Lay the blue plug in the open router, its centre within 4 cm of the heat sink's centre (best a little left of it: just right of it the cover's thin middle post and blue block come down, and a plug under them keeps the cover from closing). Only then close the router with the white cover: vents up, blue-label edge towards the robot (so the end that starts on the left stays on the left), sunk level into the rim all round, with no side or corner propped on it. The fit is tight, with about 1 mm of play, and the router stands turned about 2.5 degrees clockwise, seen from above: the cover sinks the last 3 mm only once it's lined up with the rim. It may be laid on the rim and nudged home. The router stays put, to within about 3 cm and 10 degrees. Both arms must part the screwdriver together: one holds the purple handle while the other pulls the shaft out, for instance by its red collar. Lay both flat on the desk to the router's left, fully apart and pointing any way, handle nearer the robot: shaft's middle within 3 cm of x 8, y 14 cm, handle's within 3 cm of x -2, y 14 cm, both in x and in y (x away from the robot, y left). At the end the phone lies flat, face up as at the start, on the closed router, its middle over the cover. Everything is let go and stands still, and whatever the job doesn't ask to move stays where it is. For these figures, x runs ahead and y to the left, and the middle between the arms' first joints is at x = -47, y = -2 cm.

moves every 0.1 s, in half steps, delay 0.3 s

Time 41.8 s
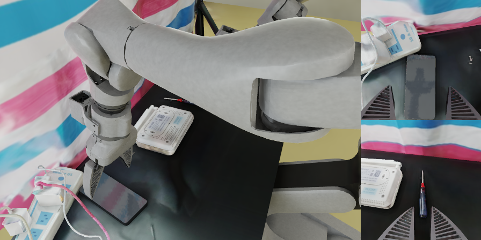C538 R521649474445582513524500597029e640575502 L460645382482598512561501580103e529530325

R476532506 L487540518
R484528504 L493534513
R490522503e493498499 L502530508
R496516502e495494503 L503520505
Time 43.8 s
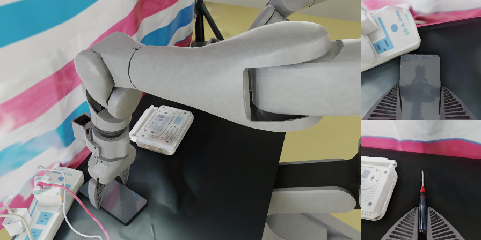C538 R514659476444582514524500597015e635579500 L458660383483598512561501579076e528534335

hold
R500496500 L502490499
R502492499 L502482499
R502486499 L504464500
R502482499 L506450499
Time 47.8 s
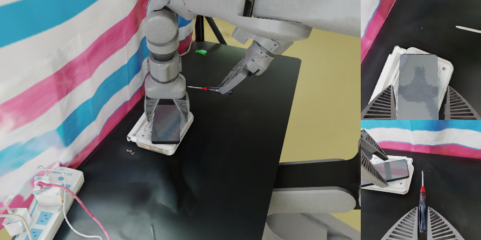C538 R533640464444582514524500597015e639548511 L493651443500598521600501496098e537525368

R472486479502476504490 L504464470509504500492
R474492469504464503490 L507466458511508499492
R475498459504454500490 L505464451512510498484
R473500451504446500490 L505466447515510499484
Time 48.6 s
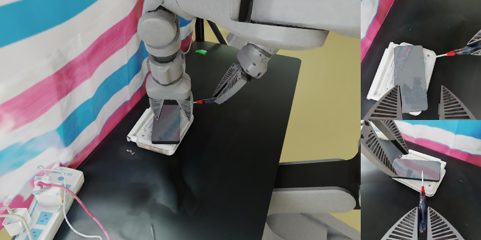C538 R527639449443582489483502599015e635542511 L497640431506594532599499486072e531516342

R470502448504444500490e440502487 L514478429520514496484e519520385
R470502446504444500490e435508481 L517484427522514495484
R482516446503444496490 L515486435519512497491
R478512446502444499490 L511486444516510496500
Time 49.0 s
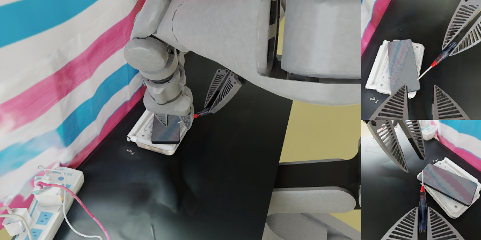C538 R521637437452581467444501583015e625539510 L500635418513589544597499475044e532516320

R471504450501454502490 L510488456511508496500
R475502454501460502490 L506494460510506497500
R483504468503470501490 L505496468506506499500
R486504478503480501490 L504500470504506500500
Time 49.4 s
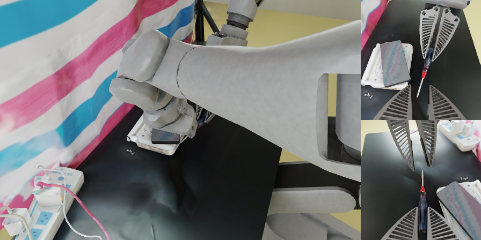C538 R516638425468582452417500555015e612540505 L504631406520582554594500466031e537519304

R493504490500492500490e485514490 L502500483
R495504498e498514496 L500504491
R501510506 L500504496
R500508509 L500504496
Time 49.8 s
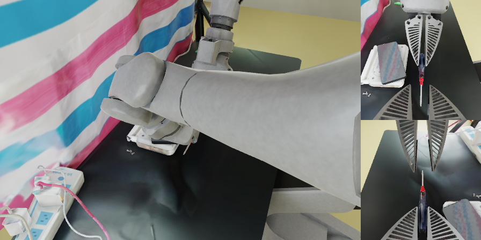C538 R513637419478582447408500538015e604540500 L505630401523579557593501462031e539521299

R499506510 L501502497
R498506508
R498504505
R499502503
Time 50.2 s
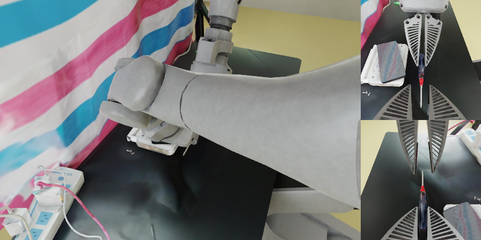C538 R513638418478581446408500538015e604541500 L505630400523579557593501462031e539521299

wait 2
L501506502
L503512505
L505520513502500499493
L507526517502500499493
L511530519
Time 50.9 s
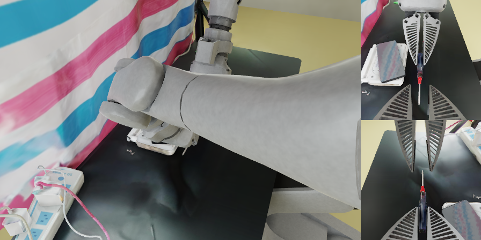C538 R513638419478582447408500538015e604541500 L505631400523579557592501462031e539522299

L511530521500502500500
L511524519
L507518517
L504512511
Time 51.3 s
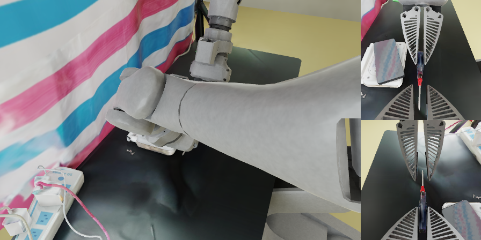C538 R513638419478582447408500538015e603541500 L506636403523579557592501462023e537523301

L502508508
L501502506502500499477
L500500504502500499477
L502498504502500499495
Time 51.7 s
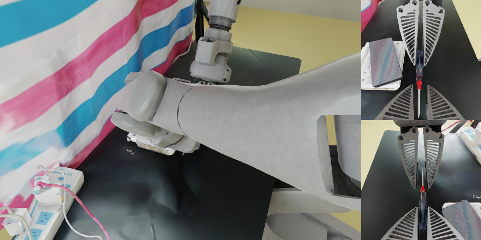C538 R513638419478582447408500538015e603541500 L507640405523579557592501461023e536525304

L502498504500498500495
L502498504500498500495
hold
hold
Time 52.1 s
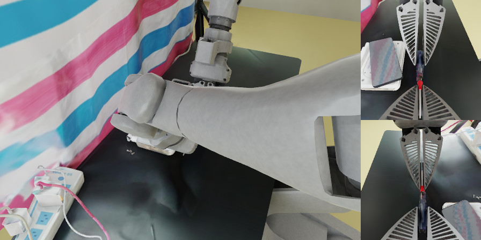C538 R513638419478582447408500538015e603541500 L507640406523579557592501461005e536525304

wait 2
L498498496
L496498493
L491500480
L487500468
L480502454
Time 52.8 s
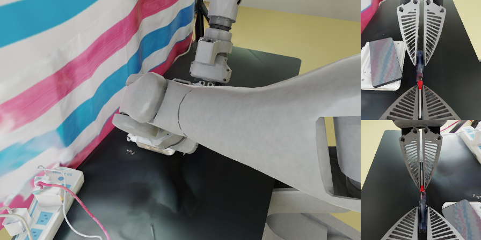C538 R513638419478582447408500538015e603541500 L507640406523579557592501462005e536525304

R501502502 L477504449
L473504446
L475504445
L480506454
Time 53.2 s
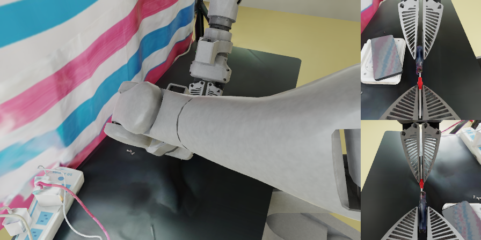C538 R513638419478582446408500538015e603541500 L505639400524578557592500461005e537525301

L485506465
L493506479
L496506489
L498506492
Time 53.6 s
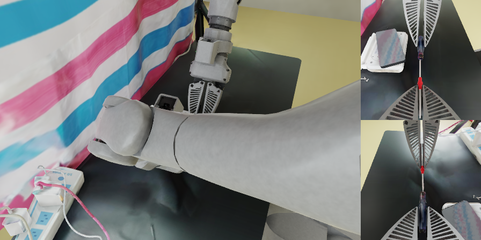C538 R513638419478582447408500538015e603541500 L501639392523578558592501461005e539526298

L498506492
L499506494
L499506494
L500504496
L501504497
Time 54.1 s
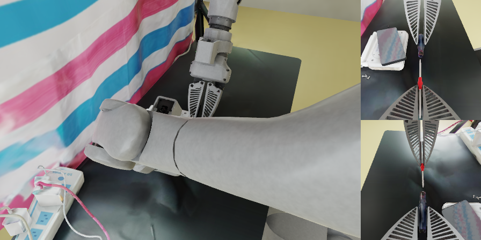C538 R513638419478582447408500538015e603541500 L501639390523578558592501462005e539526298

L499502498
hold
R500506488 L493506504
R499510478 L486512508
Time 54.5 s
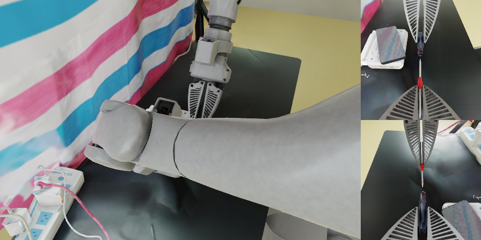C538 R513638419478582447408500538015e603541500 L501640390523579557592501461005e539526298

R504518452 L474522514
R502522433 L466526521
R505532413 L464536522
R506540401 L463542525
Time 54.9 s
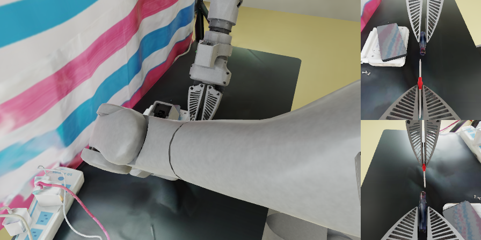C538 R512640417477582447408500539015e602542499 L498642390523579557592501462005e537528301

R506546410e465550457 L469544523
R504548423e474554460 L475546521
R506552449 L484540516
R503546464 L492536514
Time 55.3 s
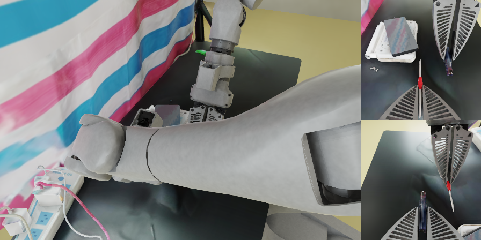C538 R512646401477582447408500539015e596547493 L490649393523579557592501462005e533533310

R498534483 L497526511
R497524490 L500518509
R497514495 L500508509
R497508495 L500502509
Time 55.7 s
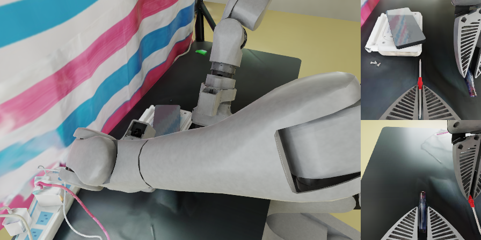C538 R513656392478582447408501539015e592555487 L487657394523579556592501461005e530540319

R496502497499498503516 L499498507502500499514
R496500497499498503516 L499496507502500499514
R496498497501498502513 L499496507502500499512
R500500500500500500500 L500500500500500500500
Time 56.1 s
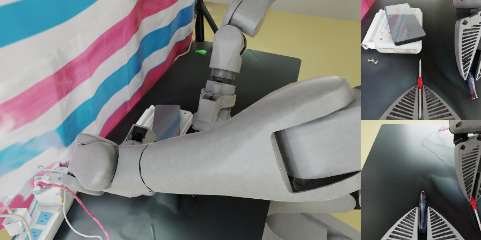C538 R513659391478582447408501539016e592557486 L487660394523579556592500461006e530542320

hold
hold
hold
hold
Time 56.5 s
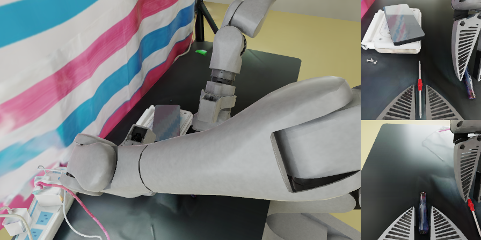C538 R513659391478582447408500538028e592557486 L487660394524579556592500461018e530542321

R501492502 L497492499
R502486504 L495486496
R504472511 L491474487
R506460515 L491464480
R507444521500500500525 L487450475500500500536
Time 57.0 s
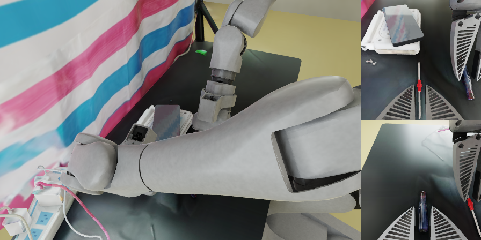C538 R514658392478582447408500538028e592557487 L487659394524579556592500460018e530542320

R509434525500500500525 L485440472500500500536
R504436525500500500513 L486444474500498500519
R505444522 L488450477
R503458514e513490516 L490464482
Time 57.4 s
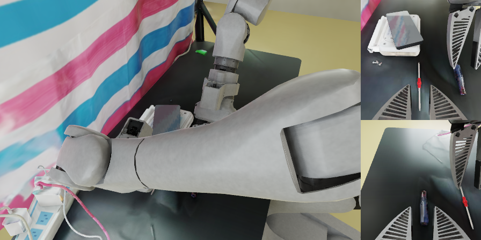C538 R515651395478582447408500538045e594552490 L486651390525579556592500460043e531538317

R503470510e510498510 L492474489
R506492506 L496488493
R504498503 L498494496
hold
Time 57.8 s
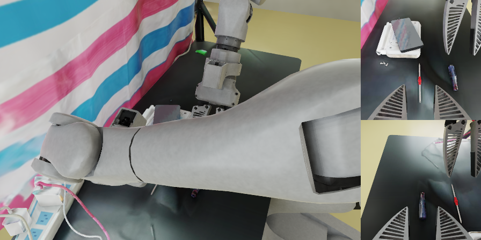C538 R516641399478582447408500538052e597547494 L484643387524579556592500461053e532533313

hold
hold
hold
hold
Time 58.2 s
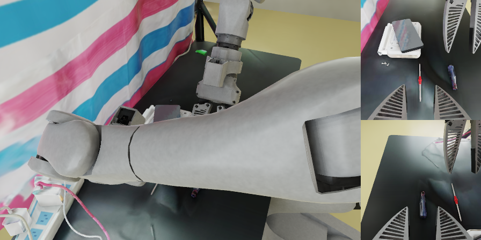C538 R516641399478582447408500539052e597547494 L483642386524579556592500461053e532532312

hold
hold
hold
hold
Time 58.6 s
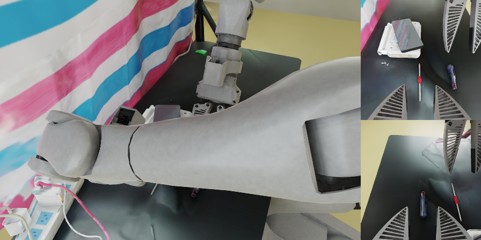C538 R516640399478582447408500538052e597547494 L484642386524579556592500461053e532532312

hold
hold
hold
hold
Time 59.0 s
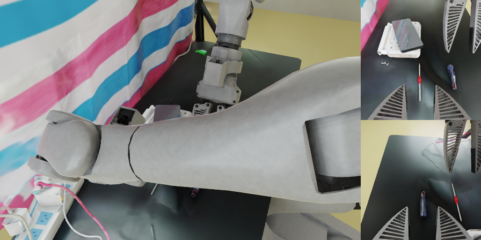C538 R517640399478582447408500538052e597547494 L484642386524579556592500461053e532532312

hold
hold
hold
hold
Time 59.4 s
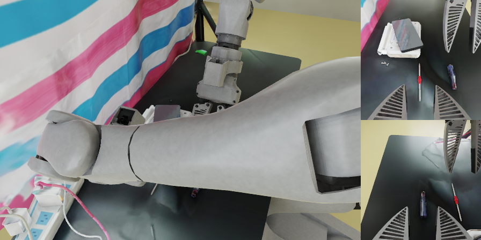C538 R517640399478582447408500538052e597547494 L484642386524579556592500461053e532532312

done
